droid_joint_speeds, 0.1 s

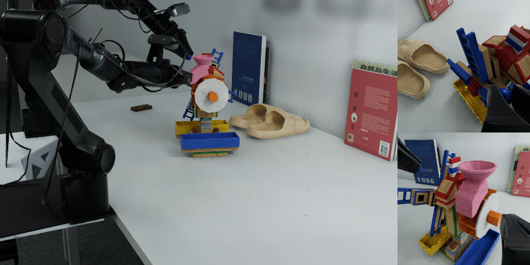R joints 37 58 -22 41 -29 -34, 293 -163 239, 94 29 -17, 30 -95 0, 0. L joints -27 93 -88 -26 44 40, 381 22 269, 47 -60 -65, -82 -57 -7, 19. Camera -200 -1169 451, 44 84 -30, 89 -46 1

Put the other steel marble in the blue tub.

[0.00, 0.00, 0.00, 0.00, 0.00, 0.00, 1.00, -0.23, 0.23, -0.45, 0.02, 0.06, -0.20, 1.00]
